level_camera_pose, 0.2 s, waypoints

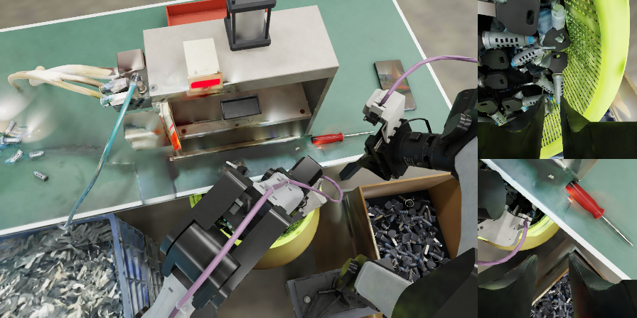R 251 594 240, -56 71 43, 61 0 79, 32. L 74 805 127, 11 99 -8, 51 -12 -85, 15. Camera 729, 0 93 36, 100 0 0
R563648310444571543561500579032 L518701282511599492551488415015

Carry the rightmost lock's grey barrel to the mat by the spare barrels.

R563648310444571543561500579033 L519703281510599491551487415014
